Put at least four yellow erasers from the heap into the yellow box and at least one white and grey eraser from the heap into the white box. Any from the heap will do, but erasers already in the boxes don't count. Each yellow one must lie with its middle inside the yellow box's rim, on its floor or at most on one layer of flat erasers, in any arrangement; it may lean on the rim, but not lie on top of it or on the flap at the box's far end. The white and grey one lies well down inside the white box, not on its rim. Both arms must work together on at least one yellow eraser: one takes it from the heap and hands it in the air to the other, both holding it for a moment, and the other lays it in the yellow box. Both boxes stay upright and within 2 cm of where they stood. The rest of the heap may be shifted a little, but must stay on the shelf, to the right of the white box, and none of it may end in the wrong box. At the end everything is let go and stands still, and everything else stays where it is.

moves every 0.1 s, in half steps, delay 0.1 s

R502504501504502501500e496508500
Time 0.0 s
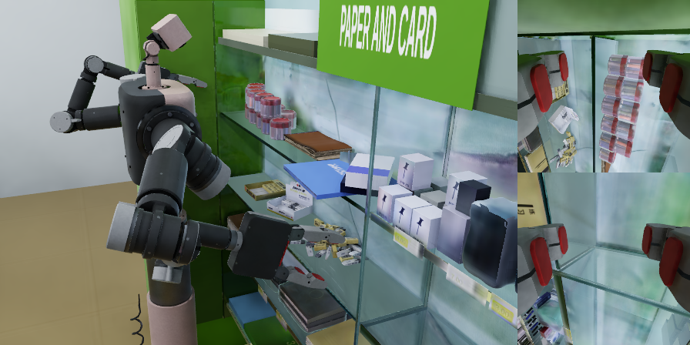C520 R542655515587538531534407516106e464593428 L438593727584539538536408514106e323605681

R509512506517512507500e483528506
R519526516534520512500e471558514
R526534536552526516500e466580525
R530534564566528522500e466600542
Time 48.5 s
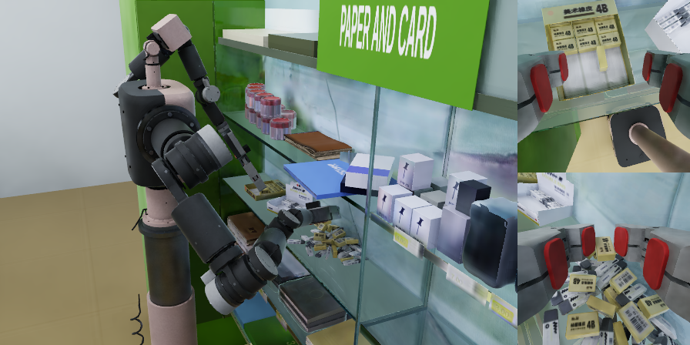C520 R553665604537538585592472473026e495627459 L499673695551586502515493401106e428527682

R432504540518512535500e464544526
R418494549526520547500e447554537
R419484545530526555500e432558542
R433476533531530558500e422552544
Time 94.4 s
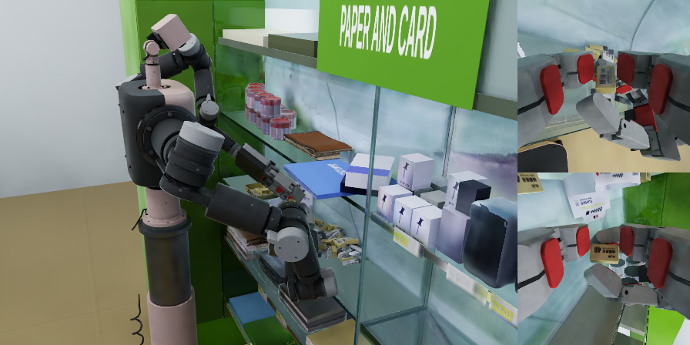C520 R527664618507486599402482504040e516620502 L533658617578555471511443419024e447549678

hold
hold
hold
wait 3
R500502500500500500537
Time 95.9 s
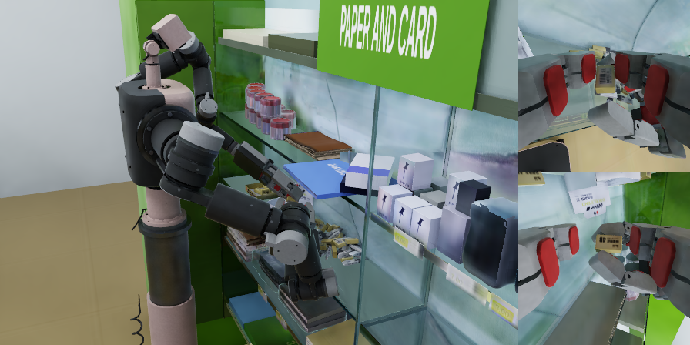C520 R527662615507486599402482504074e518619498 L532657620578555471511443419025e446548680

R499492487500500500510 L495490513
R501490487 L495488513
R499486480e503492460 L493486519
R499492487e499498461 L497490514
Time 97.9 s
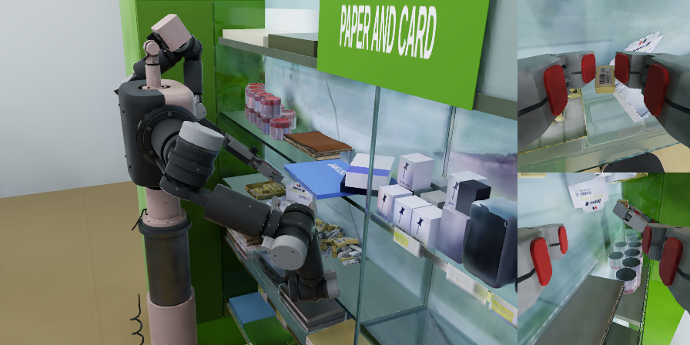C520 R527659610506486599402482504106e519617490 L519661680578561509515496401025e439538678

L474536709526472506500e525532562
L467532670521478506500e519530549
L481516570509492506500e506512522
L495504513
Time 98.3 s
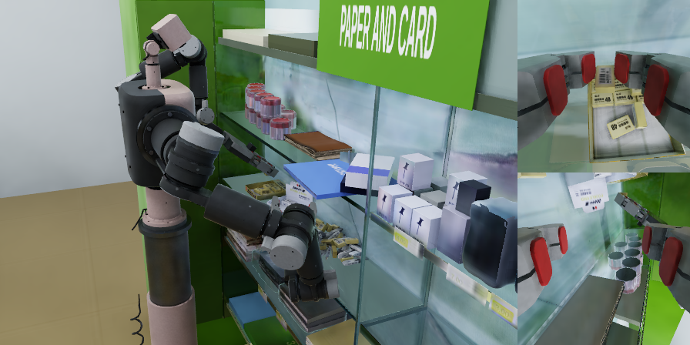C520 R527659610506486599402482504106e519617490 L514667713573562529530510405025e442543686

hold
hold
hold
R499498502501500503500e500500500
R501496503502502512500e497504497
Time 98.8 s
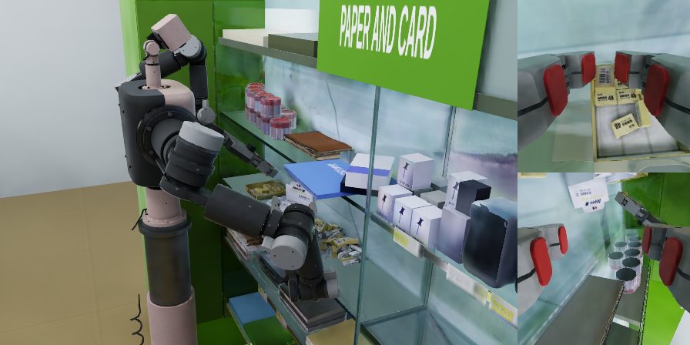C520 R527659610507486599402482504106e519617490 L514667714572562529529511405025e442543687

R501494503504504521500e494508493
R501490503507504531500e488514493
R503488503510504539500e485518490
R506484500514506546500e481524488
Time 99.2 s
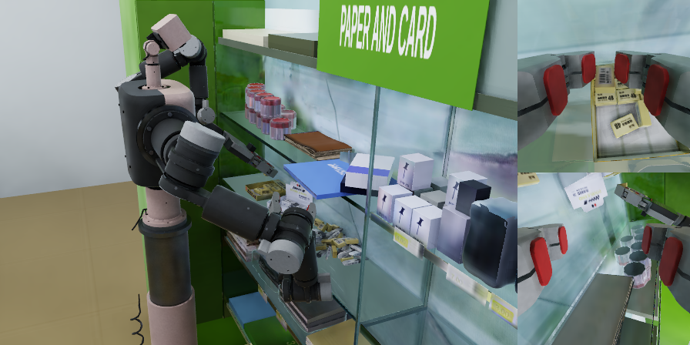C520 R527657611512483598407464505106e517619488 L514667714572562529529511405025e442543687

R509484499516508556500e478526485
R514484497519510561500e475528481
R518486492522510565500e471528480
R525488486524510570500e468528477
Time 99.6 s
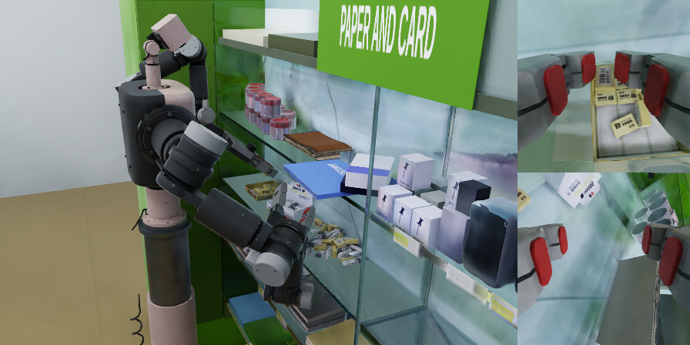C520 R529654610526479594431427502106e512624485 L514667714572562529529511405025e442543687

R530492480527510573500e465528473
R534494475531510573500e463528474
R537498467533512574500e459528473
R539504462535512574500e458524470
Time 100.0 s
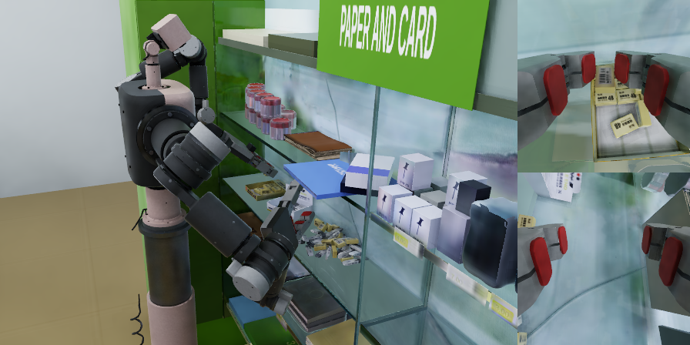C520 R536652606545479587480403486106e505630479 L514667714573562529529511405025e442543687

R542506454539514574500e456522470
R544512449538516571500e456520470
R544516444540516568500e457516468
R543518442541516564500e456514470
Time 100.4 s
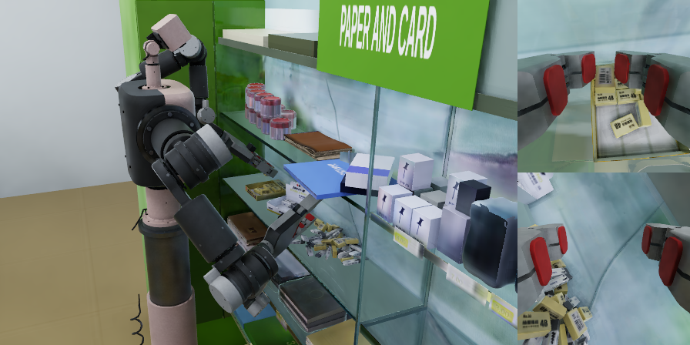C520 R545653596564485575530415457106e496634472 L514667714573562529529511405025e442543687

R540522438541516559500e456510470
R539522436541518555500e458508470
R533524438538518550500e461504474
R529522438535516542500e465502475
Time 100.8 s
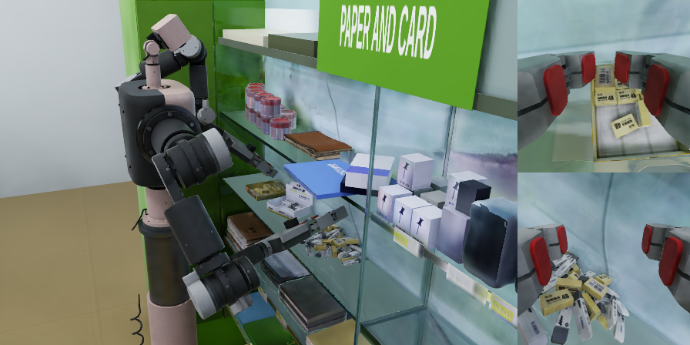C520 R554658583578495563554453430106e487636466 L514667714573562529529511405025e442543687

R526522441533516537500e467500476
R522520446530516533500e471500480
R516518455524512527500e475498481
R512514464518510520500e480498486
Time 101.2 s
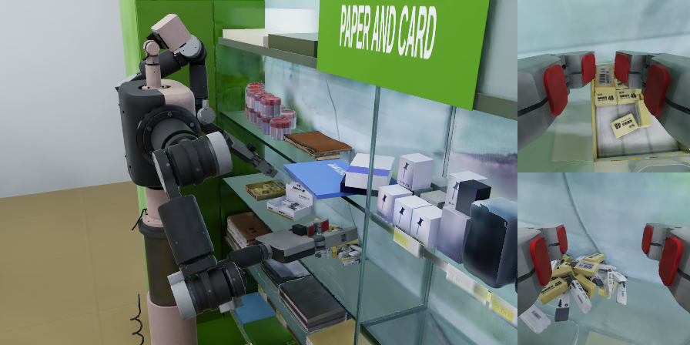C520 R559662571585503553553487416106e480636461 L514667714573562529529511405025e442543687

R509510473514508514500e486500492
R505506487510504508500e493500495
R502502494e496500499
hold
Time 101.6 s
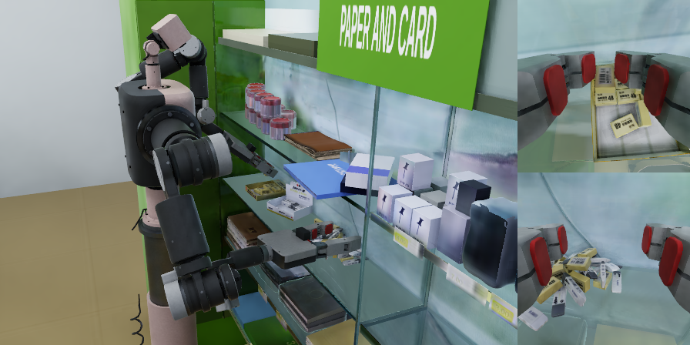C520 R561664566586506550550499413106e478636459 L514667714573562529529511405025e442543687

hold
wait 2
R503512499507502505460 L502504501504500500500
R504524500514504508460 L502510501506500500500
R503526499514504508460 L500512500507500503500
